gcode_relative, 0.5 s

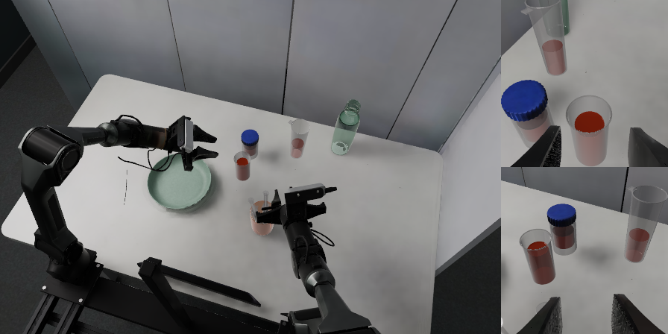R 275 -173 205, 82 40 -41, 43 -90 -2, 30. L 376 55 174, 36 -82 -45, -91 -41 1, 37. Camera -209 -231 1119, 50 15 -85, 29 -96 0

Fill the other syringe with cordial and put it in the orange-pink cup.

T1 G91 G1 X7.3 Y-30.6 Z19.1 A1.2 B-1.6 C-5.8 S30.4
T2 G91 G1 X0.0 Y0.0 Z0.0 A0.0 B0.0 C0.0 S38.5
